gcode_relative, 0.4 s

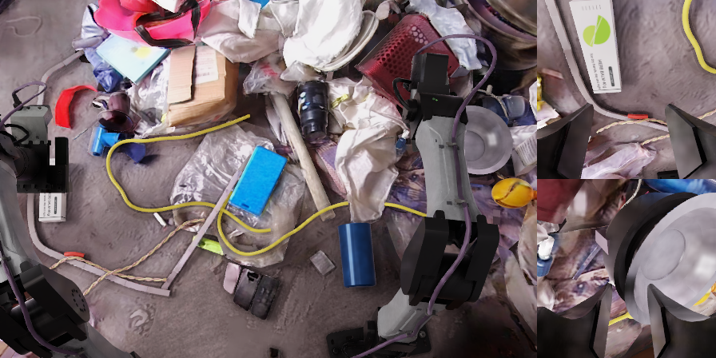R 350 -423 121, 17 -52 -84, -21 -85 48, 36. L 402 350 127, 27 -6 -96, -19 -98 1, 74. Camera 60 -18 1040, 29 -5 -96, -18 -98 0

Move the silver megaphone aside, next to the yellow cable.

T1 G91 G1 X-0.1 Y-1.1 Z2.8 A-0.3 B0.2 C0.1 S0.0
T2 G91 G1 X0.0 Y0.0 Z0.0 A0.0 B0.0 C0.0 S74.4
